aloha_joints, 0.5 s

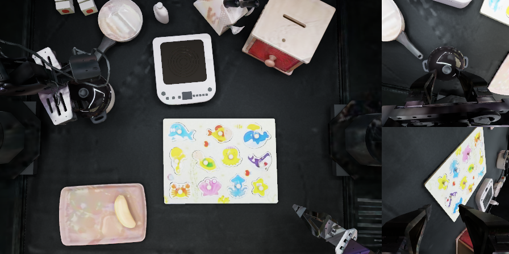R joints 73 -1 46 -48 70 45, -165 -261 92, 40 60 -69, 36 59 72, 42. L joints 28 -21 54 -4 44 12, 105 250 88, 7 -21 -98, -94 -34 1, 46. Camera -12 3 677, 7 -2 -100, 1 -100 2
[0.482, -0.371, 0.949, -0.065, 0.767, 0.202, 0.83, 1.272, -0.023, 0.811, -0.842, 1.213, 0.792, 0.76]

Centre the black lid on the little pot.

[0.475, -0.475, 0.807, -0.044, 0.984, 0.173, 0.85, 1.272, -0.023, 0.811, -0.842, 1.213, 0.792, 0.76]
